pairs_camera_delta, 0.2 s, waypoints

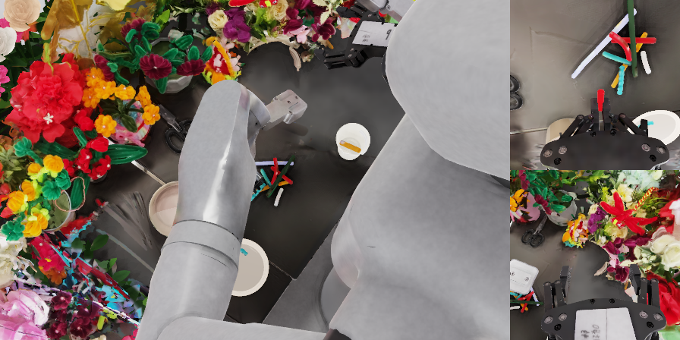R 121 -205 1123, -73 -22 65, 46 -86 23, 70. L -25 12 1242, 1 28 96, 71 67 -21, 4. Camera 1249, 0 -28 -96

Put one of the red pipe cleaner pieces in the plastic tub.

L: position x=-34 y=+13 z=-12 rotation rx=-0.1 ry=+0.4 rz=+3.5 grip=-3
